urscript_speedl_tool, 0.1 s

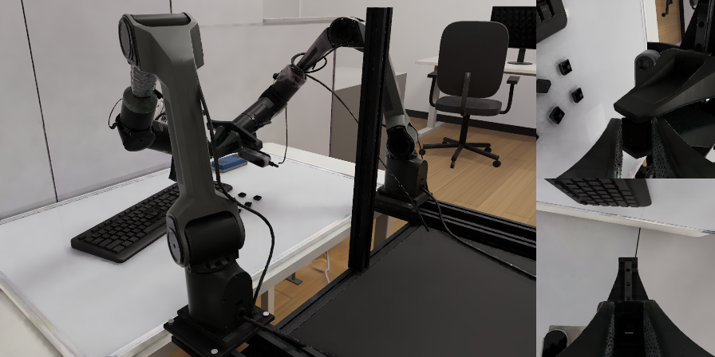R -126 320 989, -62 38 -69, 78 16 -61, 15. L -138 311 973, 50 43 75, 38 -89 25, 15. Camera 480, 0 36 93, 100 0 0

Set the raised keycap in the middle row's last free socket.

speedl(in_tool([0.000, 0.000, 0.000, 0.00, 0.00, 0.00]), a=5) # right
rq_move(229) # right
speedl(in_tool([-0.011, 0.000, -0.002, 0.01, 0.02, 0.05]), a=5) # left
rq_move(234) # left
